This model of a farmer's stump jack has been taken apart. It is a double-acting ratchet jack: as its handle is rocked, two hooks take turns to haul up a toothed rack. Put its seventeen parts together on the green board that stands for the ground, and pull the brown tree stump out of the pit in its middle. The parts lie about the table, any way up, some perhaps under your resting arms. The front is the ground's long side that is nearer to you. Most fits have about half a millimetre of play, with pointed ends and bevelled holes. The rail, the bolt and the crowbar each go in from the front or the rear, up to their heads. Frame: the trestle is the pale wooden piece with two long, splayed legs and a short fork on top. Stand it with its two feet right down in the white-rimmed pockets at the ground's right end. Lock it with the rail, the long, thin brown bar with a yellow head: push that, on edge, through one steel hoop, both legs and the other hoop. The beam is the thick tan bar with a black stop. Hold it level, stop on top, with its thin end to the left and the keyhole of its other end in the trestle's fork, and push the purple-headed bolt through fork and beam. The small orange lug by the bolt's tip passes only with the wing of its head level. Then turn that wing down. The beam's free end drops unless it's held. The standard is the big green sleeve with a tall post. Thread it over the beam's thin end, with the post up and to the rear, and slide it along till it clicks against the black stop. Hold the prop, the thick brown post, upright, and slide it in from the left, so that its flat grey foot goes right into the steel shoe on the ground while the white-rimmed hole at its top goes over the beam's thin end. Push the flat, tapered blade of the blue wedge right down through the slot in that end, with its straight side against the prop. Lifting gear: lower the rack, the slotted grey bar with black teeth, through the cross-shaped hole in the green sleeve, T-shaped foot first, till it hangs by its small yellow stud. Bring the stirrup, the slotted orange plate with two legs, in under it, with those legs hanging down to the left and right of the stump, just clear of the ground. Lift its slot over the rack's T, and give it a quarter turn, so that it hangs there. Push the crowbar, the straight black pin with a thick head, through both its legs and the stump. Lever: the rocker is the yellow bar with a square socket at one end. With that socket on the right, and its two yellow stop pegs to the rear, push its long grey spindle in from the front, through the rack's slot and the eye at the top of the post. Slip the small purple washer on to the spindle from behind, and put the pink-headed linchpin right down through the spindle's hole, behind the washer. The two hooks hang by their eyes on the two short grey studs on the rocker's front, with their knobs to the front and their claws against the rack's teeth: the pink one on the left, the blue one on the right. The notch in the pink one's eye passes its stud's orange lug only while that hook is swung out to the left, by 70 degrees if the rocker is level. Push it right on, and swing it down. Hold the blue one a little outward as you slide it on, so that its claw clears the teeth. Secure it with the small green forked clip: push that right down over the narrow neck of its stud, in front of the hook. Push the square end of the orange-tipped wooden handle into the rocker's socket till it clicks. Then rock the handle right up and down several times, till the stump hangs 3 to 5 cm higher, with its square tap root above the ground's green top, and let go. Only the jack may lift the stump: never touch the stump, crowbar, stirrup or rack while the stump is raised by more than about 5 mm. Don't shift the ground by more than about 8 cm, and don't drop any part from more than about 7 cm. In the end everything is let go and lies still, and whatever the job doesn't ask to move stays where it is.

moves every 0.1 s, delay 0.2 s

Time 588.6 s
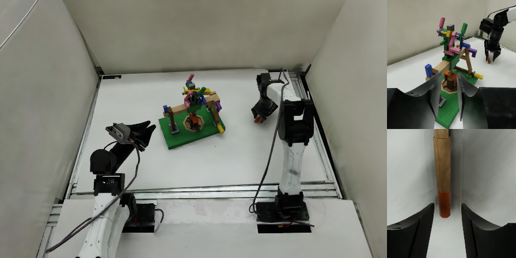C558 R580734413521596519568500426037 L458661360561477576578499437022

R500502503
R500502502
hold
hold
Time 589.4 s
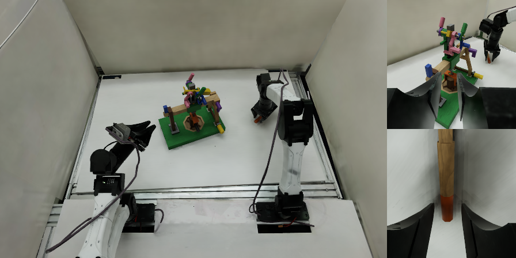C558 R580735414520596520568501426037 L458661360561477576578499437022

R500500500500500500475
R500500500500500500486
R500500497498500500486
R500501493497500500486
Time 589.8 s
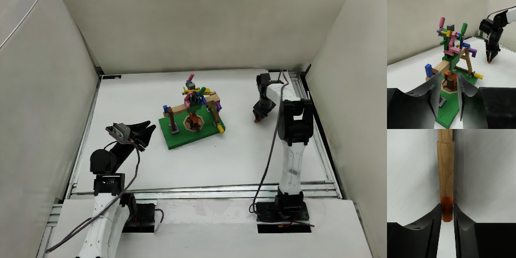C558 R580735414521596520568501426015 L458661360561477576578499437022

R500491495498498500490
R500482497498497501490
R499468503502492501490
R498455509507487501490
R498451512512481502490
R497448511515477502490
R495446511518474503490
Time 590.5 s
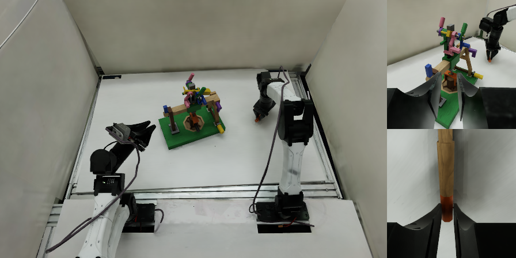C558 R580732414520596521573500431015 L458661360561477576578499437022

R495450510519473502490
R495456511519472501490
R495460512519472501490
R495460513520472500490
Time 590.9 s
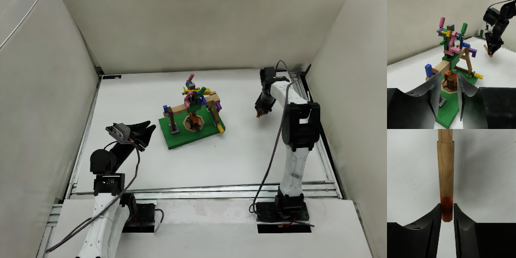C558 R578722415513592536586508449016 L458661360561477576578499437022

R494458514521472499490
R494456514523472498490
R494454515524473498490
R494454515525473497490
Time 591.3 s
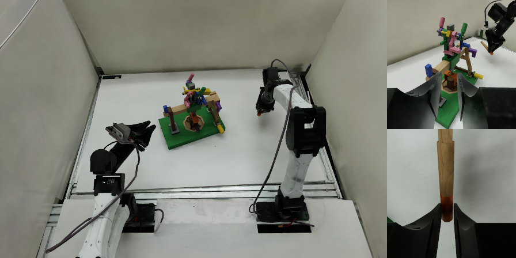C558 R576717416504588548595511472016 L458661360561477576578499437022

R495454516525473496490
R495454516525474495490
R495454516526474495490
R495453515526475494490
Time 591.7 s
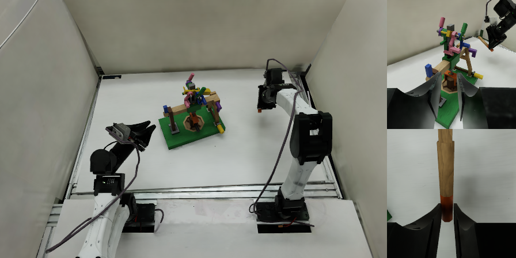C558 R574710417495580560599509496016 L458661360561477576578499437022

R495453514527475494490
R495452515528476493490
R494451514529476492490
R493451514530476491490
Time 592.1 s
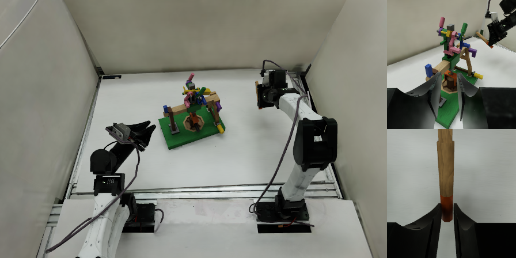C558 R572704418486570570599502517016 L458661360561477576578499437022

R492451514530477491490
R492450514531477490490
R491450514531478490490
R489450512532478489490
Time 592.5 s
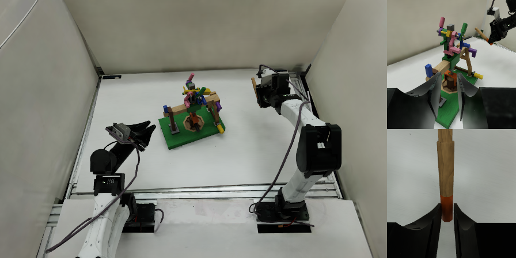C558 R570699419478559578593490534016 L458661360561477576578499437022

R487449511533479489490
R486449510533479489490
R486448510534480489490
R486448510535481488490
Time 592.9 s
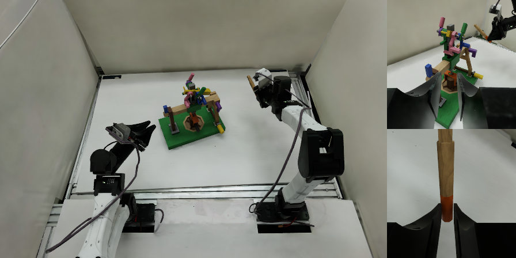C558 R568695420470546583585474546016 L458661360561477576578499437022

R484449508535482488490
R482449507536482487490
R479448506536482487490
R476449505537483486490
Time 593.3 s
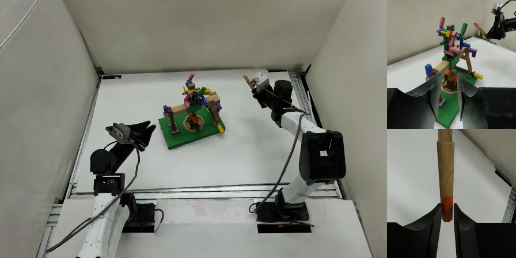C558 R565691421463533587575455549016 L458661360561477576578499437022

R474450503538484486490
R473454502538485486490
R472458501538486486490
R470467502536488487490
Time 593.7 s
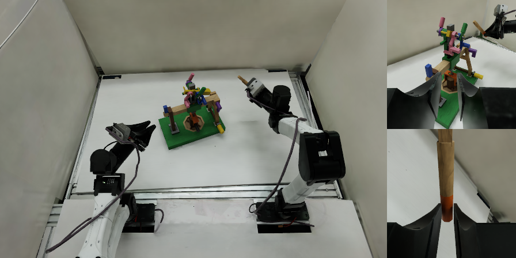C558 R560686421455516588563435544016 L458661360561477576578499437022

R468476501535489487490
R465488499530490488490
R464494498527491490490
R472489498522494493490
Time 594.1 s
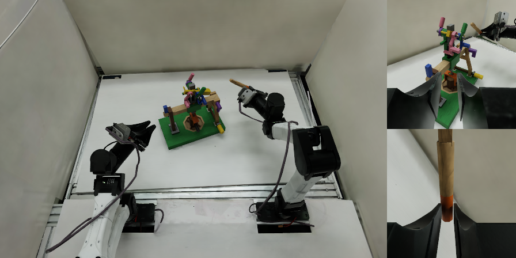C558 R551687422448502585550420533016 L458661360561477576578499437022

R477487498520495495490
R482485498518497496490
R488483499515499498490
R488490498511499498490
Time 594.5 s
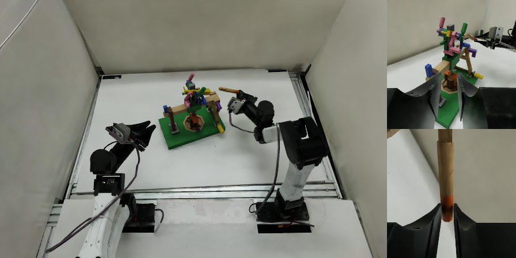C558 R542692421442496582543414526016 L458661360561477576578499437022

R489492498509499499490
R490494498508499499490
R491495498507499499490
R492490497507499499490
